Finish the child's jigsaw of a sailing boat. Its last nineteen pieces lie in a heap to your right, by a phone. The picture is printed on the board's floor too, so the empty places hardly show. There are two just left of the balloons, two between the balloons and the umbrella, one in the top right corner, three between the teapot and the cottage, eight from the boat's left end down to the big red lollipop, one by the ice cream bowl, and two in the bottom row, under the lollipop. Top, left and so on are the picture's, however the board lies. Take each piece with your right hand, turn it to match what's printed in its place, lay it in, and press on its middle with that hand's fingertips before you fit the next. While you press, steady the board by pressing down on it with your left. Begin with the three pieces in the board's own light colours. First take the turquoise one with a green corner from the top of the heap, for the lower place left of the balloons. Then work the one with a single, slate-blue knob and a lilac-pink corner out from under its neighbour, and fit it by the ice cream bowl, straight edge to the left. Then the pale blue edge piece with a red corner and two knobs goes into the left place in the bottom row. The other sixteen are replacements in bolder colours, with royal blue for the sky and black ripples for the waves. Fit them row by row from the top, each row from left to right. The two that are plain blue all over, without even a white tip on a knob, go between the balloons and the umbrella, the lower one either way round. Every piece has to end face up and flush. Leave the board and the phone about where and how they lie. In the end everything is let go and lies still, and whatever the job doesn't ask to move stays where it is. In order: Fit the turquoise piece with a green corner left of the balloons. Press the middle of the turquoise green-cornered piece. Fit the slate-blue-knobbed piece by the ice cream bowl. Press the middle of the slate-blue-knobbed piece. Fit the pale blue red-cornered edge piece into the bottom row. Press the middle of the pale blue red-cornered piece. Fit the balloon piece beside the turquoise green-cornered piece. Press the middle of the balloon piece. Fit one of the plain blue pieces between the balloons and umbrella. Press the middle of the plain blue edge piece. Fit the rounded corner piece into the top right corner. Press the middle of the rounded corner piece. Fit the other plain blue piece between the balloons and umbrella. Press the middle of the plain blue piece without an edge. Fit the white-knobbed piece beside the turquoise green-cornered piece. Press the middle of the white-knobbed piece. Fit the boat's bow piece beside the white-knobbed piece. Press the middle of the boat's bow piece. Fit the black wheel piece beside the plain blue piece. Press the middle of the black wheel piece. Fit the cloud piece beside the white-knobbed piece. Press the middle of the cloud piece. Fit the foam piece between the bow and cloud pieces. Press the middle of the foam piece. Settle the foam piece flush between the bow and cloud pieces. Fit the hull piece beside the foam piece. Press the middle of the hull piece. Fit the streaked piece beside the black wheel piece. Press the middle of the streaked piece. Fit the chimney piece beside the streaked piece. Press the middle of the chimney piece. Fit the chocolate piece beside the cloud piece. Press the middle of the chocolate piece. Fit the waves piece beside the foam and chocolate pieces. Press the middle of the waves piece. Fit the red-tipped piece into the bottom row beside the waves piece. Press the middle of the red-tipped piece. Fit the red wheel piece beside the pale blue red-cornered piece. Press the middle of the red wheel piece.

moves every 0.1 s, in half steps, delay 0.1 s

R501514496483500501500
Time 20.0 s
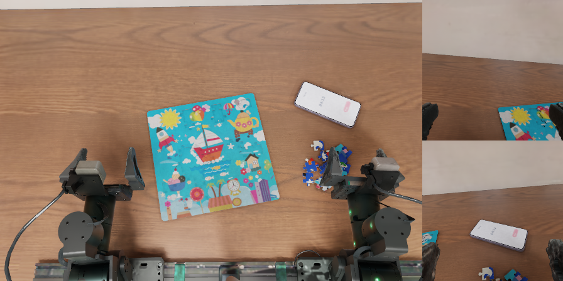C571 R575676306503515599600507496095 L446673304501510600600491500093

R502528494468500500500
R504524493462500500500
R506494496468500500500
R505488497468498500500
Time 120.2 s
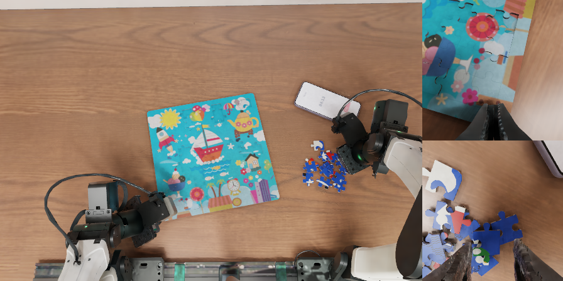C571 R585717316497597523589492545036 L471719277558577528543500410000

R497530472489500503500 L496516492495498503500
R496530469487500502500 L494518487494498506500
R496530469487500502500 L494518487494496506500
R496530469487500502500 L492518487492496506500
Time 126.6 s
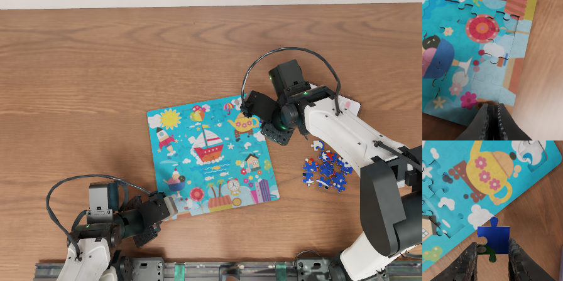C571 R533707332483597520544489589026 L472719277559575528544499410000

R411516525497470497500 L489520484491498509500
R410518525497468497500 L489520484492498510500
R410520525499468497500 L489520484492498510500
R408522522499468497500 L489520484491498509500
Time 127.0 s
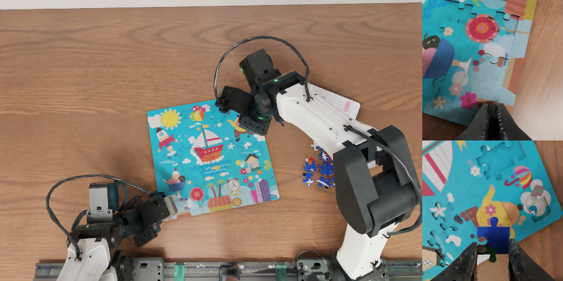C571 R519707337481597517530490595026 L472719277559575528544499410000

R409524520497468497500 L489520484491498509500
R408528522497468497500 L489520484491500509500
R408530522496466499500 L489520484492498510500
R409534520496466499500 L489520484492498510500
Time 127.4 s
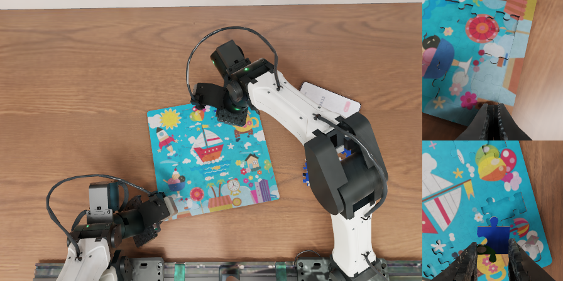C571 R505708341480597513515490598026 L472719277559575528544499410000

R414536518498466499500 L489520484492498510500
R423538515499468497500 L489520484492498510500
R436538508499472497500 L489520484492498510500
R447536508499476497500 L489520484492498510500
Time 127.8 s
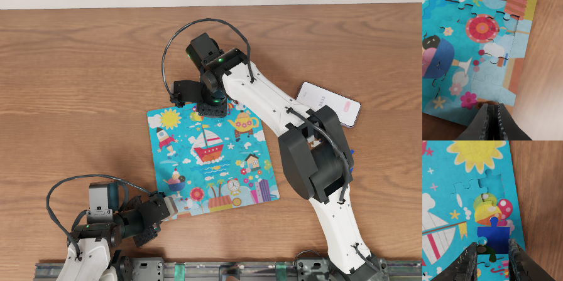C571 R492709345478597510500490600026 L472719277559575528544499410000

R461534502497482497500 L489520484492498510500
R468534500497480497500 L489520484492498510500
R471536499497476497500 L489520484492498510500
R471538499497474497500 L489520484491498509500
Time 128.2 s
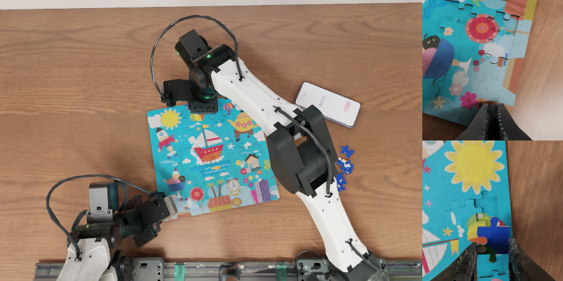C571 R487710347477597508492490599026 L472719277559575528544499410000

R472540497497474497500 L489520484491498509500
R478538495497480497500 L489520484492498510500
R484540492496486499500 L489520484492500510500
R489542490496490499500 L489520484491498509500
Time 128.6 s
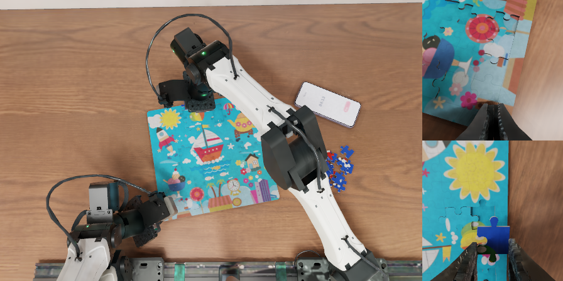C571 R484712348477597506482490598026 L472719277559575528544499410000

R491544489497494497500 L489520484491498509500
R491548489495494496500 L489520484491498509500
R494548485493496496500 L489520484492498510500
R497548484493496496500 L489520484492498510500
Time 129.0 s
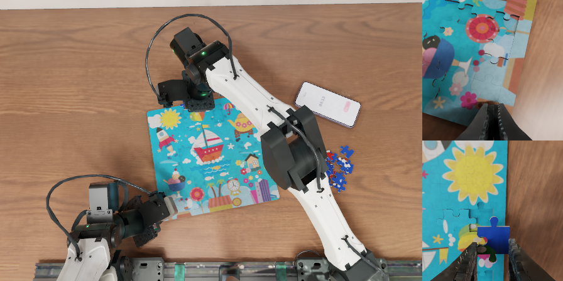C571 R484712349476597506481489598026 L472719277559575528544499410000

R497548484493496496500 L489520484491498509500
R497548484493496496500 L489520484491498509500
R497548482494496494500 L489520484492500510500
R499544483494496494500 L489520484492498510500
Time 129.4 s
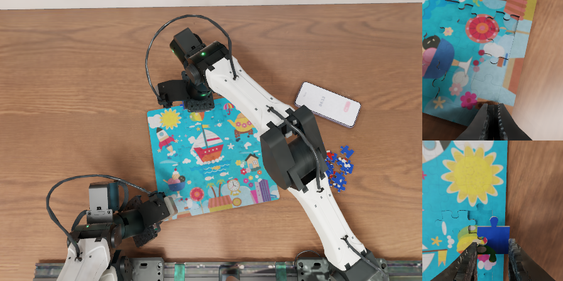C571 R483713349476597506480489597026 L472719277559575528544499410000

R500532487495498496500 L489520484491498509500
R499514496 L489520484491498509500
L489520484491500509500
R499496504 L489520484492498510500
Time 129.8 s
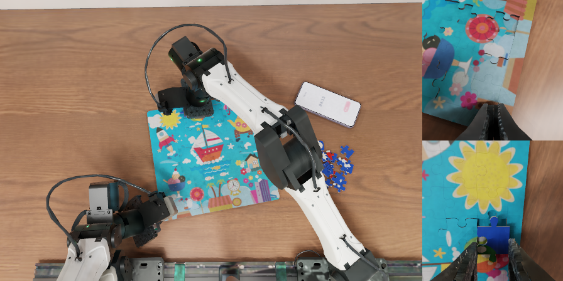C571 R483718346478598503479492597026 L472719277559575528544499410000

R501496503 L489520484491498509500
R499496502 L489520484492498510500
R499496502 L489520484492498510500
R501498503 L489520484492498510500
R501496503 L489520484492498510500
R499496502 L489520484492498510500
L489520484492498510500
L489520484492498510500
R500500500 L489520484492498510500
R498504499 L489520484492498510500
R499508497 L489520484492498510500
R499510496 L489520484492498510500
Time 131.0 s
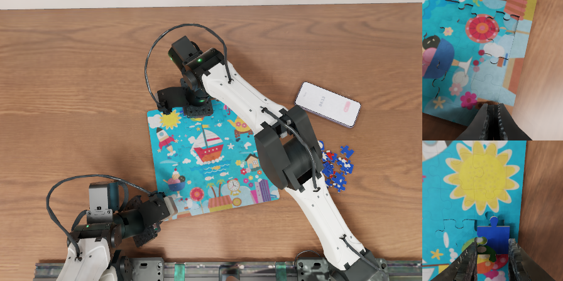C571 R483718347477597504479491597026 L472719277559575528544499410000

R500508494 L489520484492498510500
R498508493 L489520484492498510500
R500508494 L489520484492498510500
R500506494 L489520484492498510500
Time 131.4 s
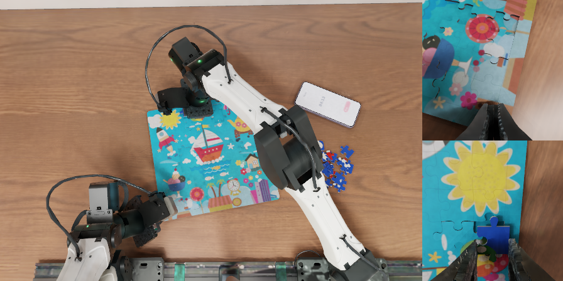C571 R483719347477597504479491597026 L472719277559575528544499410000

R499502496 L489520484491498509500
R498502493 L489520484491498509500
R497502495 L489520484492498510500
R497502495 L489520484492500510500
R497502495 L489520484492498510500
R499502496 L489520484491498509500
R499502496 L489520484491498509500
R499502496 L489520484491498509500
R501502496 L489520484492498510500
L489520484491498509500
L489520484492498510500
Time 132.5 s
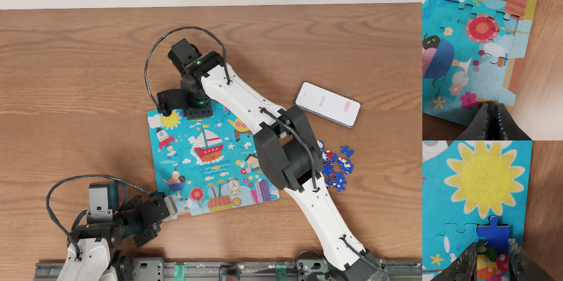C571 R482720346478597503479492597026 L472719277559575528544499410000

L489520484492498510500
L489520484491498509500
R499498502500500500514 L489520484491498509500
R500498500500500500509 L489520484491500509500
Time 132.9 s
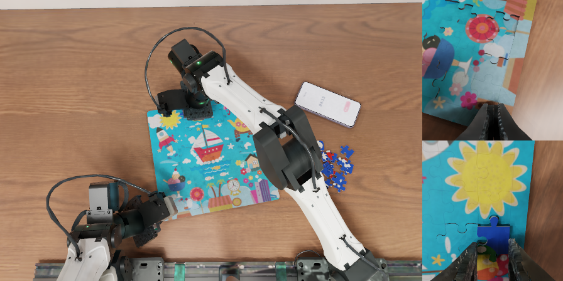C571 R483720346478597503479492597029 L472719277559575528544499410000

R497492501499500497500 L489520484491498509500
R497486501499498496500 L489520484491498509500
R488484504 L489520484492498510500
R479490508 L489520484492500510500
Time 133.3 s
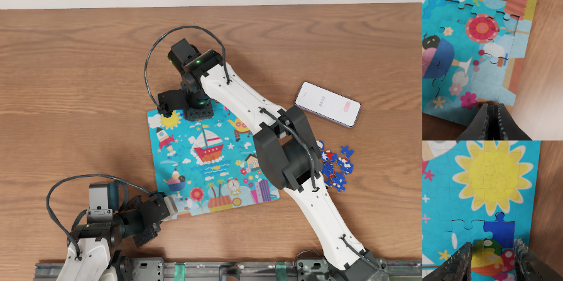C571 R483719345479598501479494598036 L472719277559575528544499410000

R483496507 L489520484492498510500
R485500506 L489520484492498510500
R489500509 L489520484492498510500
R491498509 L489520484492498510500
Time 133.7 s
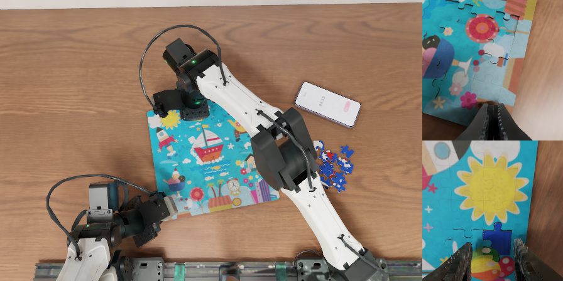C571 R480718344479598501478494597036 L472719277559575528544499410000

R492496510 L489520484492498510500
R497496509 L489520484492498510500
R497498509 L489520484492498510500
R497498509 L489520484492498510500
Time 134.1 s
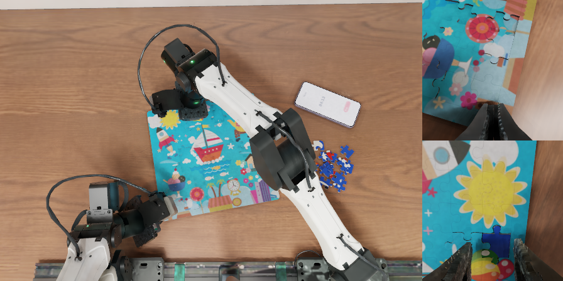C571 R480718345479598501478494597036 L472719277559575528544499410000

R497498509 L489520484492498510500
R497498508 L489520484492498510500
R499500504 L489520484492498510500
L489520484492498510500
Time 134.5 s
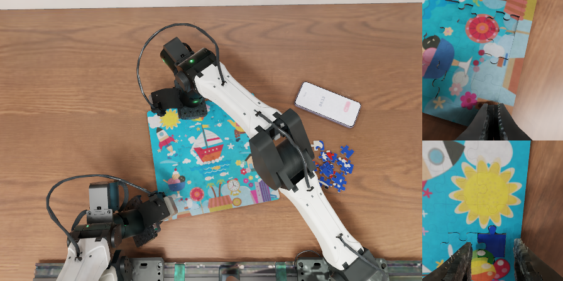C571 R479718345479598503478493597036 L472719277559575528544499410000

L489520484492498510500
L489520484492498510500
L489520484492498510500
L489520484492498510500
R500502500500500500465 L489520484492498510500
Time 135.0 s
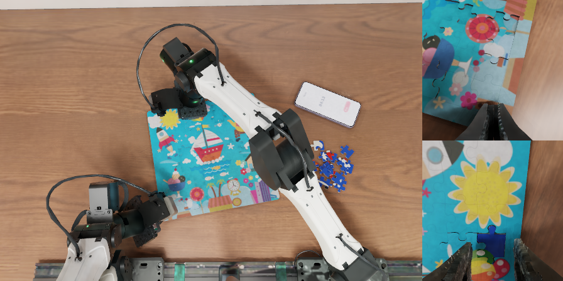C571 R479718346479598503478493597036 L472719277559575528544499410000

R500506500498500499465 L489520484492498510500
R503508499498500499489 L489520484492498510500
R503510499 L489520484492498510500
R503510497 L489520484492498510500
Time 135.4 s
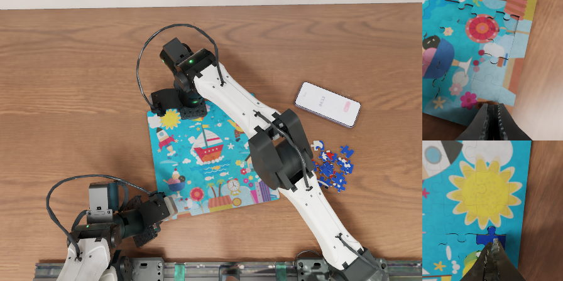C571 R479718346480598503478493597000 L472719277559575528544499410000

R506514494497500497500 L489520484492498510500
R507518492 L489520484491498509500
R507524492495500496500 L489520484491498509500
R509528491495500496500 L489520484492498510500
R509532491493500496500 L489520484491500509500
R509528491495500496500 L489520484492498510500
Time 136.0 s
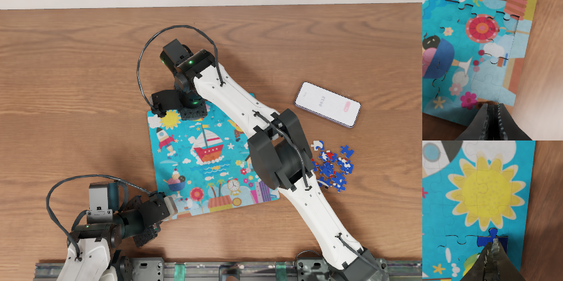C571 R480720345480598502478494597000 L472719277559575528544499410000

R509528491495500496500 L489520484491498509500
R509530491493500496500 L489520484491498509500
R509530491493500496500 L489520484492498510500
R509528491495500496500 L489520484492498510500
R508528490495500496500 L489520484492498510500
R509528491493500496500 L489520484492498510500
R509528491493500496500 L489520484492498510500
R508528490495500496500 L489520484492498510500
R508526490495500496500 L489520484492498510500
R509526491495500496500 L489520484492498510500
R509526491495500496500 L489520484492498510500
R509528491493500496500 L489520484492498510500
R509526491493500496500 L489520484492498510500
R509526491495500496500 L489520484492498510500
R508526490495500496500 L489520484491498509500
R509526491495500496500 L489520484491498509500
R503508497498500499500 L489520484491498509500
R499490502502500501500 L489520484491498509500
R496476505505500504500 L489520484492498510500
R493460508506500506500 L489520484492498510500
R493450508508500507500 L489520484491498509500
R492442510510500508500 L489520484491498509500
R506438508510516508540 L489520484491498509500
R518432504508532507540 L489520484491498509500
R542426499509546505526 L489520484491498509500
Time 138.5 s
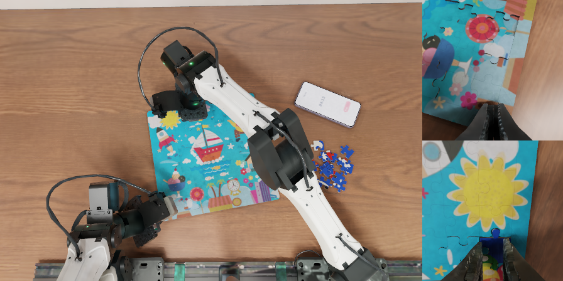C571 R480720345480598502481494598028 L472719277559575528544499410000

R563420496507554504505 L489520484491498509500
R575416497509556505500 L489520484491498509500
R578412507511558506500 L489520484491498509500
R582412513513560506500 L489520484492498510500
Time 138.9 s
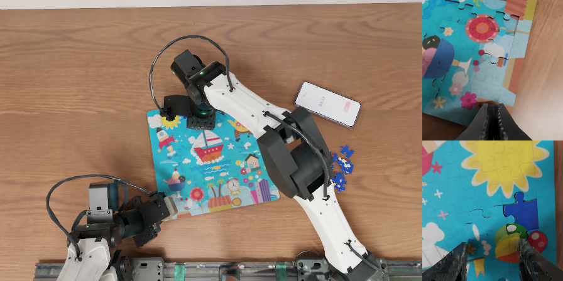C571 R489720339484599505503496600043 L472719277559575528544499410000

R580412512514562509500 L489520484492498510500
R579416509514560509500 L489520484492498510500
R578420507514560509500 L489520484491498509500
R579424509515560507500 L489520484491498509500
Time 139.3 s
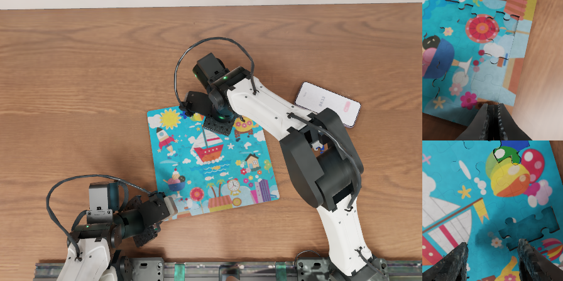C571 R503717337488599509531496595043 L472719277559575528544499410000

R580428508515560507500 L489520484491500509500
R580430508515560507500 L489520484491498509500
R582432508515560507500 L489520484491498509500
R582434508515560507500 L489520484492498510500
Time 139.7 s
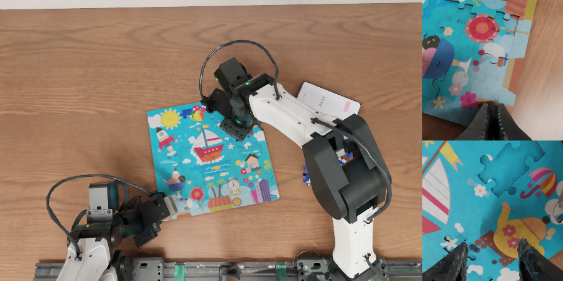C571 R516715334492599511557495582043 L472719277559575528544499410000

R582438508516560508500 L489520484492500510500
R580440506517560506500 L489520484492498510500
R581442504517560506500 L489520484492498510500
R582444506517558506500 L489520484492498510500
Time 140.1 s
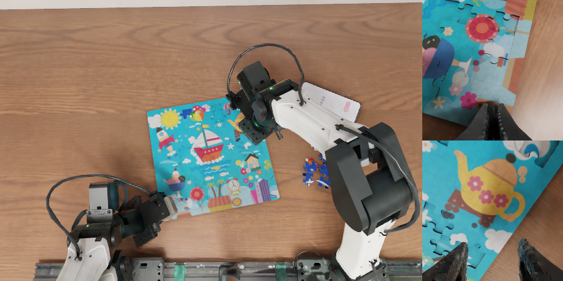C571 R529714331497599513578494562043 L472719277559575528544499410000

R584448507517558506500 L489520484492498510500
R585450505515558505500 L489520484492498510500
R583452502516558503500 L489520484492498510500
R583454504518558504500 L489520484492498510500
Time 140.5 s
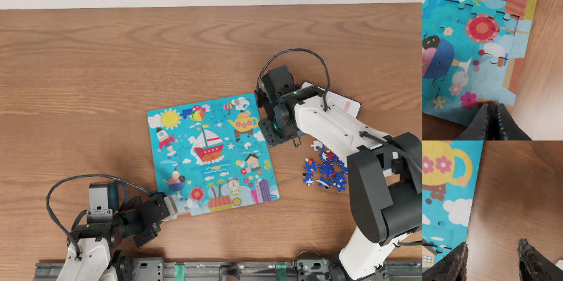C571 R542713328501599513592494538043 L472719277559575528544499410000

R583456502518558504500 L489520484492498510500
R585458503518558502500 L489520484492498510500
R583462502516558501500 L489520484492498510500
R583464502516558501500 L489520484492498510500
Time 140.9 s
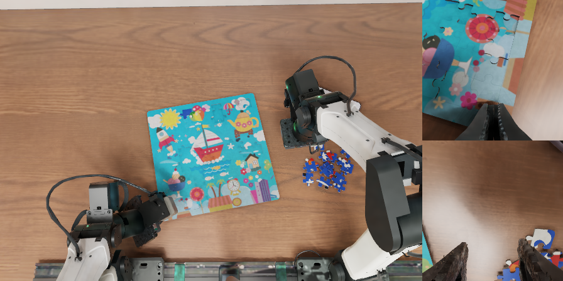C571 R555713325506599512599493510043 L472719277559575528544499410000

R585466503518558502500 L489520484492498510500
R585468503519556500500 L489520484492498510500
R586470501517556499500 L489520484492498510500
R584474501518556497500 L489520484492498510500
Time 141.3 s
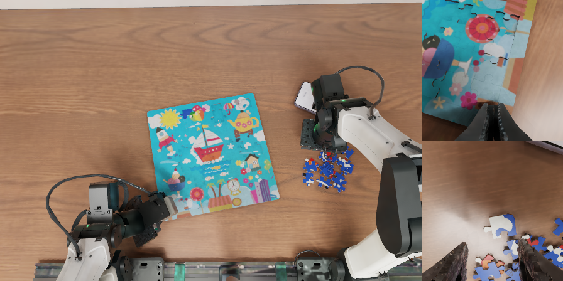C571 R568715322509599510598493481043 L472719277559575528544499410000

R580476501518552497500 L489520484492498510500
R559472505518540497500 L489520484492498510500
R552472509518536497500 L489520484492498510500
R545474511516534495500 L489520484492498510500
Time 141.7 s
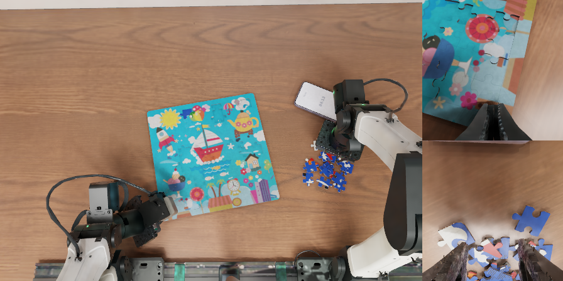C571 R578717319511599508591493458043 L472719277559575528544499410000

R546476509516532495500 L489520484492498510500
R539478509515528494500 L489520484492498510500
R535482508512532496500 L489520484491498509500
R531482508512536496500 L489520484492498510500
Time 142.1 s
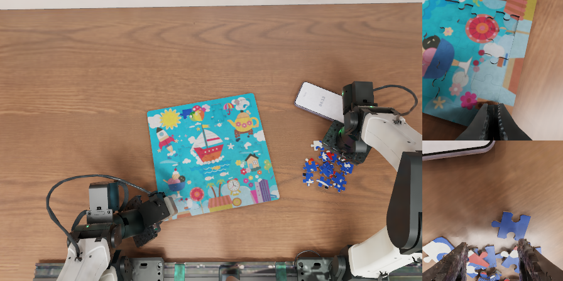C571 R582718319513599508584494445043 L472719277559575528544499410000

R531486508512538496500 L489520484492498510500
R527490509510528495500 L489520484491498509500
R522492509510518495500 L489520484491498509500
R518492508508510494500 L489520484492498510500
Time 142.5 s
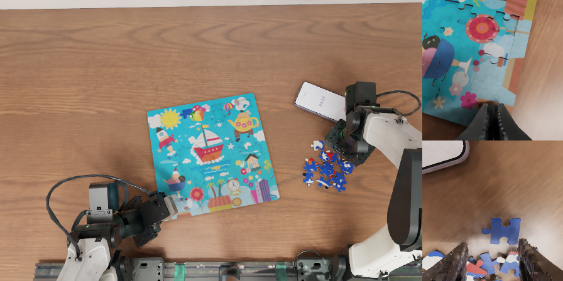C571 R584719319514599507575494434043 L472719277559575528544499410000

R517490506508508494500 L489520484492498510500
R516486508508506494500 L489520484491498509500
R516482508508506494500 L489520484491498509500
R516480509508504494500 L489520484492500510500
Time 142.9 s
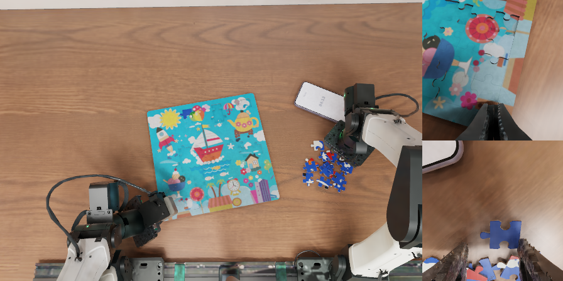C571 R584721319514599507574494433043 L472719277559575528544499410000

R516480509508504496500 L489520484492498510500
R516480509508504496500 L489520484491498509500
R514482509508504496500 L489520484491498509500
R509482509508502496500 L489520484492498510500
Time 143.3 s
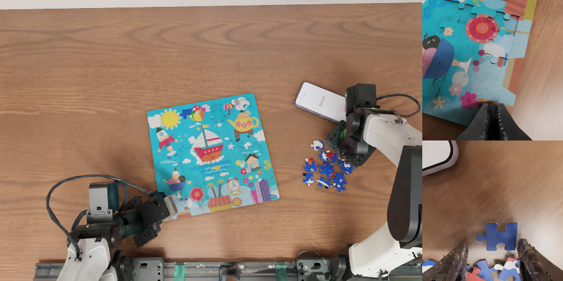C571 R585721318515599507573494432043 L472719277559575528544499410000

R506482508507500498500 L489520484492498510500
R504486508 L489520484491498509500
R501490504 L489520484491498509500
R499496502 L489520484492498510500
